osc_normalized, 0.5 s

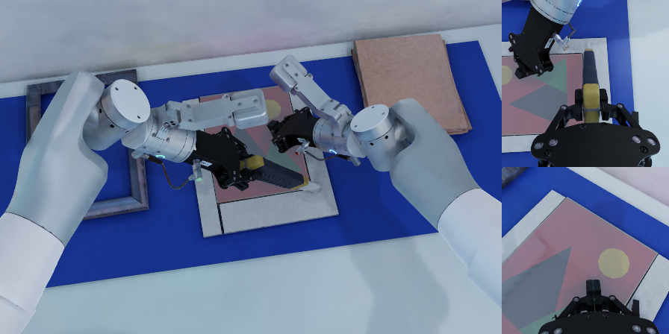R 674 -14 24, 53 52 -67, 70 -71 0, 0. L 541 39 137, 5 -68 -73, -100 -8 1, 19. Camera 88 77 1013, 46 -4 -89, -8 -100 0

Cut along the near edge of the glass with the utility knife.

[0.003, 0.005, -0.002, 0.000, 0.000, 0.000, 1.00, -0.001, 0.002, -0.008, 0.003, -0.003, -0.002, 1.00]
